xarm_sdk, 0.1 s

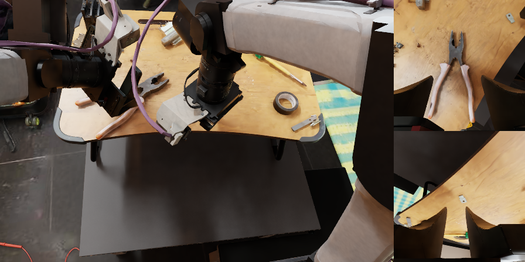R 342 -120 53, -3 2 -100, 78 63 -1, 33. L 402 65 66, 41 -66 -63, -84 -54 2, 87. Camera 56 6 541, 43 -14 -89, -15 -99 9
right.set_servo_cartesian([341.9, -120.1, 52.8, -179.5, -2.1, 128.9])
right.set_gripper_position(320)
left.set_servo_cartesian([402.4, 64.8, 66.3, 178.4, -51.2, -55.9])
left.set_gripper_position(850)

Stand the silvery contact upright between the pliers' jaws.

right.set_servo_cartesian([338.8, -119.9, 44.3, -178.9, -0.3, 138.0])
right.set_gripper_position(312)
left.set_servo_cartesian([405.3, 63.7, 60.2, 178.1, -54.1, -60.4])
